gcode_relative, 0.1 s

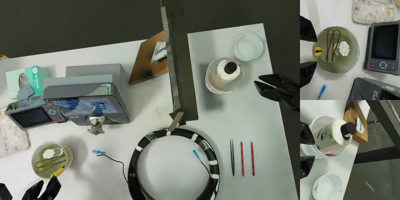R 444 -292 139, 52 62 -59, 66 -73 -18, 19. L 140 356 144, 43 16 -89, 34 -94 0, 36. Camera 284 -1 840, 14 7 -99, 0 -100 -7

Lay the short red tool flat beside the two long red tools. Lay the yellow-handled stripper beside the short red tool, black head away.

T1 G91 G1 X12.9 Y7.7 Z-0.8 A2.3 B-5.1 C1.8 S20.0
T2 G91 G1 X0.0 Y0.0 Z0.0 A0.0 B0.0 C0.0 S35.0
